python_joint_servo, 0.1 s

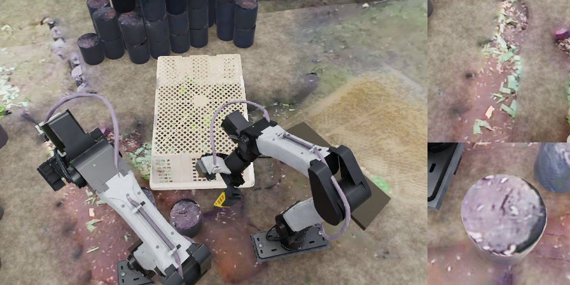R joints 24 73 45 -53 -46 -76, 150 10 180, -20 71 -68, 97 26 -2, 94. L joints 33 54 80 -72 1 0, 187 314 381, 59 38 -71, 55 -83 1, 94. Camera -304 95 1084, 55 -12 -83, -21 -98 0
right.servo_j([0.427, 1.274, 0.788, -0.923, -0.805, -1.329])
right.gripper.move(0.094)
left.servo_j([0.583, 0.934, 1.396, -1.257, 0.010, -0.005])
left.gripper.move(0.094)

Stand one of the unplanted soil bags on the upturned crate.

right.servo_j([0.516, 1.297, 0.698, -0.721, -0.788, -1.207])
